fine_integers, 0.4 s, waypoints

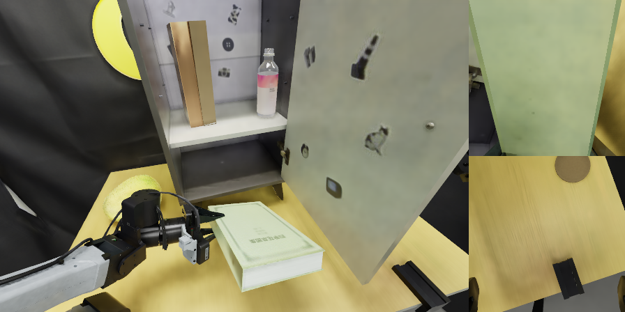R 269 -348 314, 47 2 -88, 3 -100 -1, 98. L 223 114 165, 43 -87 -25, -46 3 -89, 40. Camera -77 15 581, 82 13 -56, 13 -99 -5
26851,-34775,31377,-30360,-504,-7514,9820,22271,11412,16450,-10441,22295,-19038,4033

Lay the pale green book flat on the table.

26848,-34764,31380,-30355,-505,-7514,9820,24131,7849,11472,-5723,23425,-17773,0
